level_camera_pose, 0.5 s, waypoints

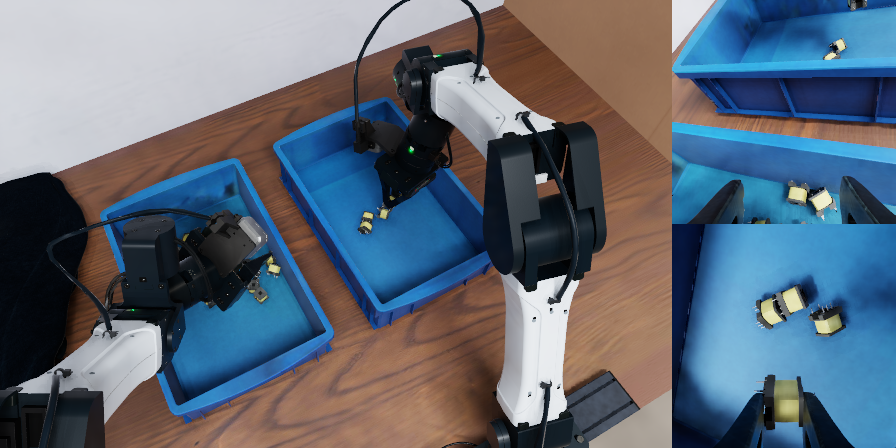R 86 733 509, -26 96 -7, 66 23 71, 15. L -123 712 409, 56 46 69, 67 25 -70, 46. Camera 834, 0 85 53, 100 0 0
R521683377474596493566523571015 L469678352556546569567525430046

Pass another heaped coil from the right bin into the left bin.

R509667376456589485566543561009 L489669363572526565562518424046
